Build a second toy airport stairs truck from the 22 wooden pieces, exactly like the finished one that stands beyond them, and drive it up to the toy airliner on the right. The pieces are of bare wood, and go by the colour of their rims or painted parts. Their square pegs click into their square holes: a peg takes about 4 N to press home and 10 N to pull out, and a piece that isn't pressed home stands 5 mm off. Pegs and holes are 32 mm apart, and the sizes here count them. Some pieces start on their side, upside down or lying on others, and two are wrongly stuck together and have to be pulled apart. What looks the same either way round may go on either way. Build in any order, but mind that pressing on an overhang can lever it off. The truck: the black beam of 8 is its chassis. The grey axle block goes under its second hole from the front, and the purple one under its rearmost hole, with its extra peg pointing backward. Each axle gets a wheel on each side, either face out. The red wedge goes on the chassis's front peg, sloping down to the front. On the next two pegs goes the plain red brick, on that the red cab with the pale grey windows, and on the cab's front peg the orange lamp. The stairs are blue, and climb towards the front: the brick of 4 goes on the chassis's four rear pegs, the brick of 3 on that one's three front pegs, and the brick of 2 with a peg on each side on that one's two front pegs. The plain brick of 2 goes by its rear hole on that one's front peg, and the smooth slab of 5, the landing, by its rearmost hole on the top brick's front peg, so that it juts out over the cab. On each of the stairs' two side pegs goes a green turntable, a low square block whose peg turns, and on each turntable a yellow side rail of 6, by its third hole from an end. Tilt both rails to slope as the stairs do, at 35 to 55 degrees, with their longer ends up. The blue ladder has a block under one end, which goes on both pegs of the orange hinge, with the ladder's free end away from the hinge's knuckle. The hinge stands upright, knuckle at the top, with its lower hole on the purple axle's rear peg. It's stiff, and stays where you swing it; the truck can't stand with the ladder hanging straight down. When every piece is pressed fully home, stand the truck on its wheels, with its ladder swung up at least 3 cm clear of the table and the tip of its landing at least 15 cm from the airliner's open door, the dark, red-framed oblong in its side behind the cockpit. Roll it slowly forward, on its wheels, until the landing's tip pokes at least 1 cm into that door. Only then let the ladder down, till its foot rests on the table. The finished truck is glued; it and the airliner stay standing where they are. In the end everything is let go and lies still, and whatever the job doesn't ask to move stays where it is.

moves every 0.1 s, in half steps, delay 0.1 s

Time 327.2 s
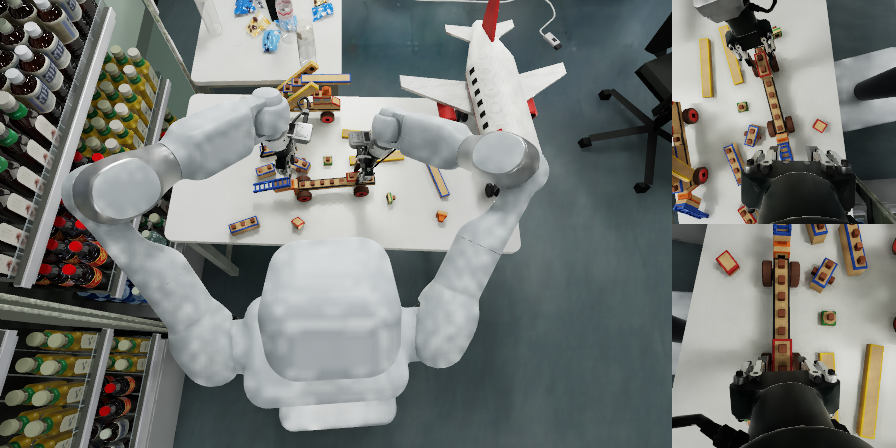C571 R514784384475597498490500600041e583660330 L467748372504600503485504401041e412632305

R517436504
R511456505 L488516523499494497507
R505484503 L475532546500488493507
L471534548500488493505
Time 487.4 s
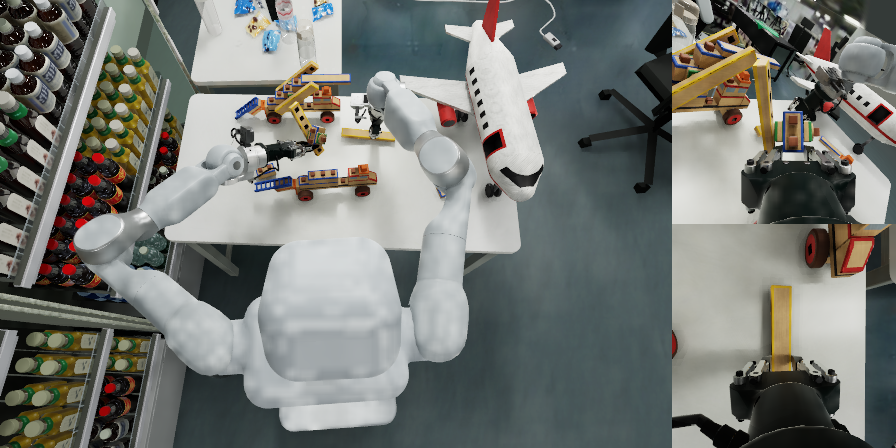C571 R529795435496598519510482598032e567690343 L483765404579544543561445443031e371705302

R453386510528496527490
R441388510528494527490
R437392495528494527490
R439396480528496527490
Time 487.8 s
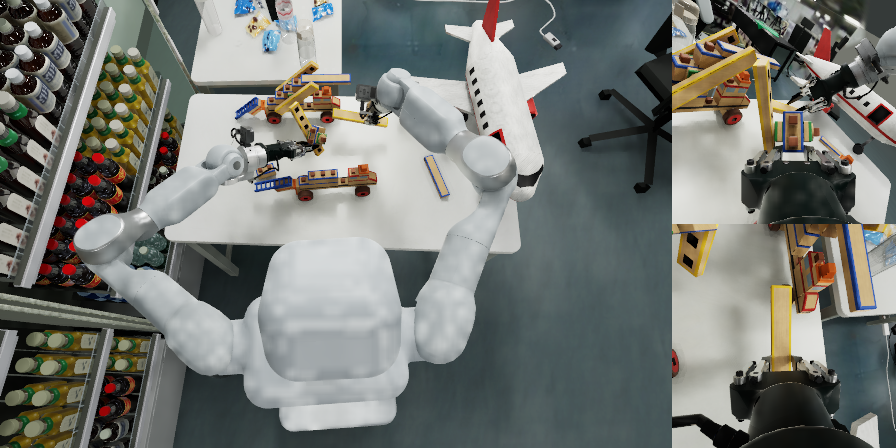C571 R520777437478591535513467594032e583682337 L483765404579544543561445443031e371705302

R443410449528494527490
R443420426528494527490
R458444418522494521490
R463460424519494519490
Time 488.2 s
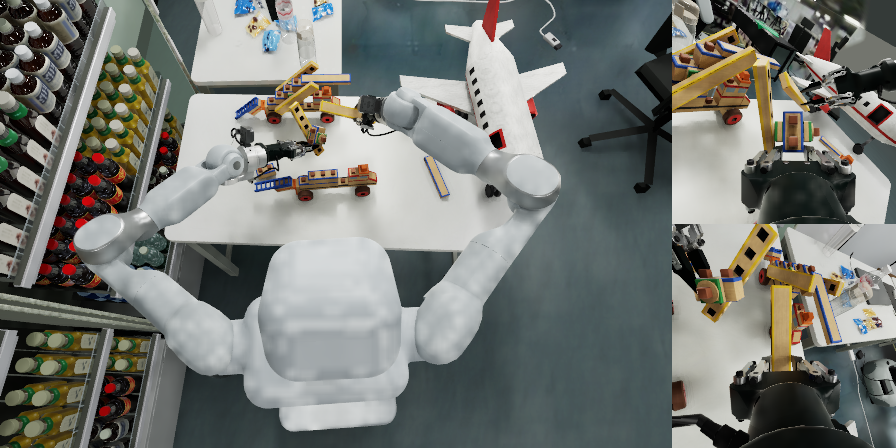C571 R510760428461577551518452586032e600682326 L483765404579544543561445443031e371705302

R473470431517496518490
R483480453510498511490
R481480452512498510490
R481474452517498514490e532502466
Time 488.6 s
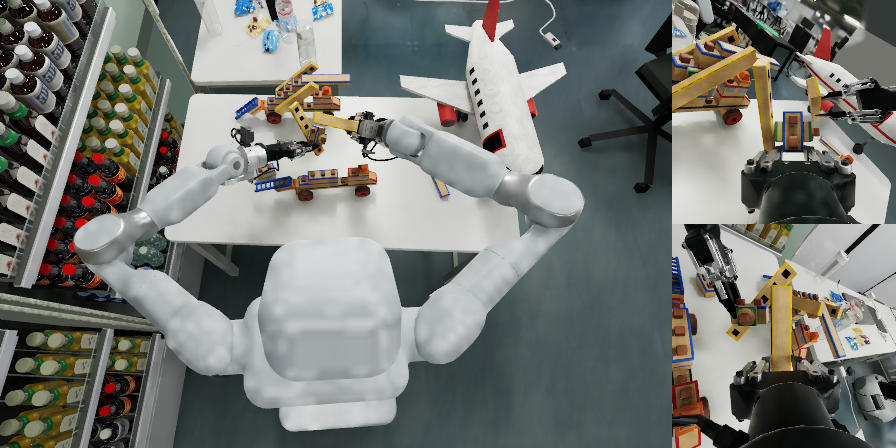C571 R505755416453567557522446581032e610685318 L483765404579544543561445443031e371705302

R480482442513496513490e530502465
R484484454511498509490
R493486474507500507490
R485496486506498506490
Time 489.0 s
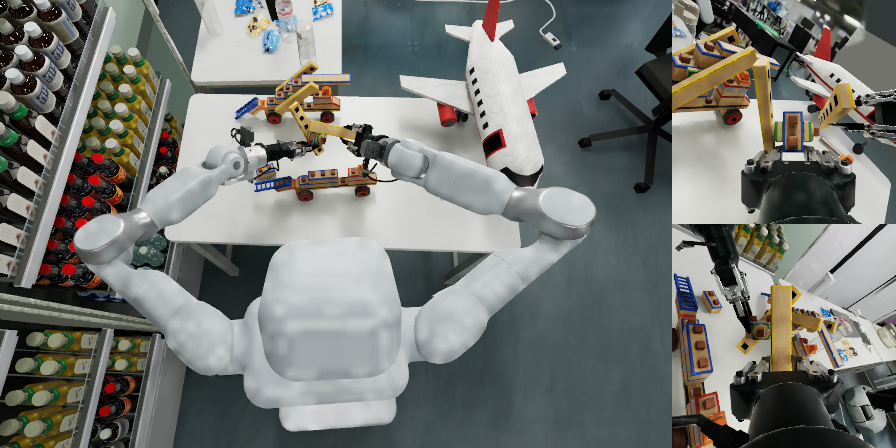C571 R501752406447558562526442577032e615687312 L483765404579544543561445443031e371705302

R481498497508500505490
R481502497507500504490
R482500495507498504490e493496507
R487496499507498504490e494492506
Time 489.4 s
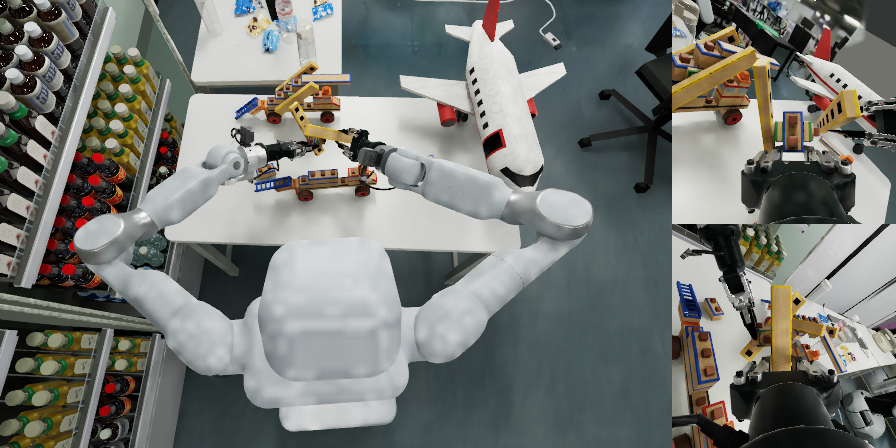C571 R498753405444553564528440575032e615689313 L483765404579544543561445443031e371705302

R488500497
R487498499505500503490
R485498497507500504490
R492500497
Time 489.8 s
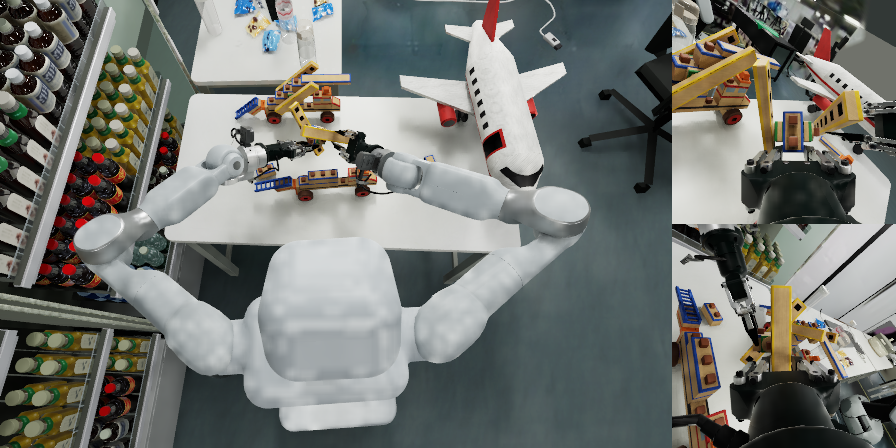C571 R495754404442549565530438573032e614689314 L483765404579544543561445443031e371705302

R497496501
R501494503
R501494503
R501496503
R501496503
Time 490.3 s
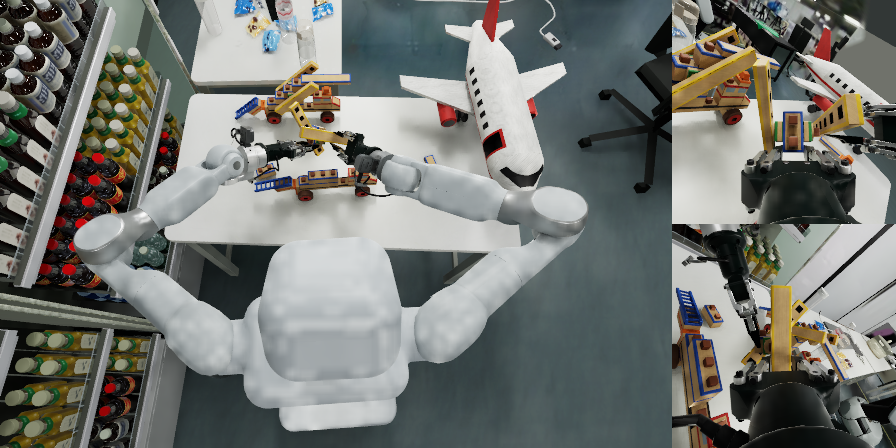C571 R494754404442549565530438573032e614689314 L483765404579544543561445443031e371705302

hold
hold
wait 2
R492500490
R486502481
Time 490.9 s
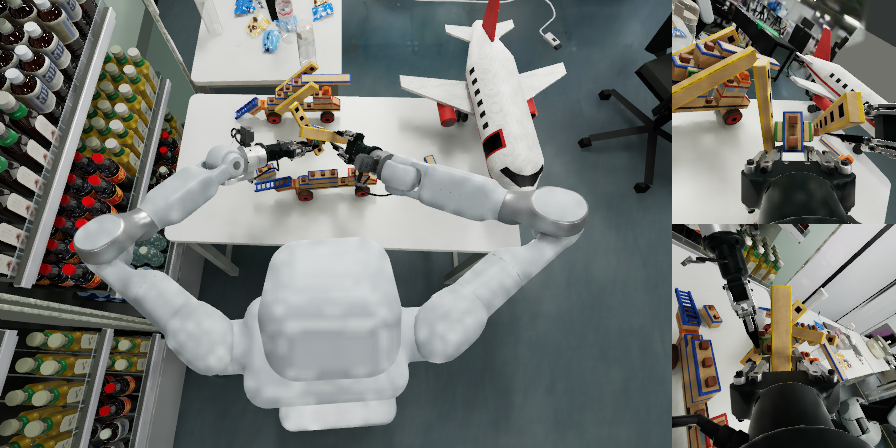C571 R494753404442548566530437572032e614689314 L483765404579544543561445443031e371705302

R482502476
R486502484
R489502488500502500490
R493504493
